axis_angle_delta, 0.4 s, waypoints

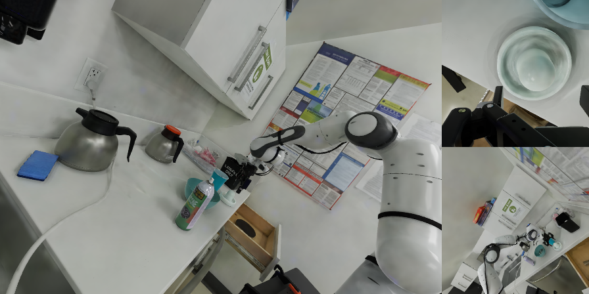R 604 -153 87, 0 -1 -100, 85 -52 0, 79. Camera 73 659 381, 70 -70 -15, -54 -65 53

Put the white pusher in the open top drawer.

position: 0.4 0.8 -4.5; rotation: 0.67 -0.66 -0.35 1.0; gripper: 7.8
